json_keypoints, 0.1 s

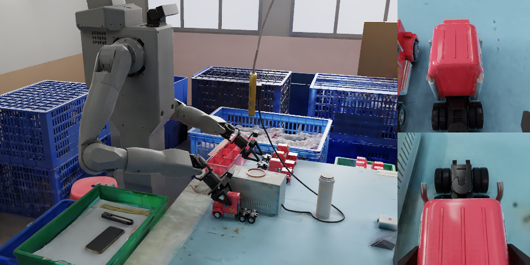R 512 -193 82, 74 1 -67, 2 -100 0, 62. L 542 224 119, 82 1 -57, 1 -100 0, 88. Camera 923 -1714 962, -32 88 -34, 94 34 0
{"right": {"points": [423.9, -194.9, 163.2, 511.5, -152.5, 82.1, 513.4, -234.0, 82.5]}, "left": {"points": [443.6, 223.8, 187.4, 542.8, 170.6, 119.3, 542.0, 278.3, 119.2]}}

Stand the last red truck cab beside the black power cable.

{"right": {"points": [424.3, -194.5, 165.7, 512.4, -172.6, 84.7, 513.2, -213.1, 84.7]}, "left": {"points": [443.9, 225.0, 187.5, 542.4, 171.1, 118.0, 541.3, 281.1, 118.3]}}
